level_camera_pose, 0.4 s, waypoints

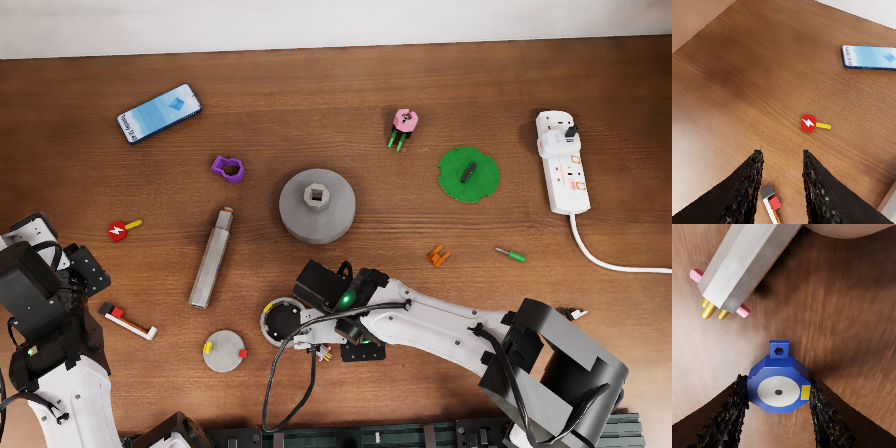R 30 889 138, 0 100 0, -5 0 100, 39. L -399 730 225, -41 65 64, 84 0 54, 31. Camera 906, -1 94 35, 100 1 0
R507722285500600500495500600039 L400683306459565564584500554031

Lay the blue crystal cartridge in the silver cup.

R502712287497600502485498599026
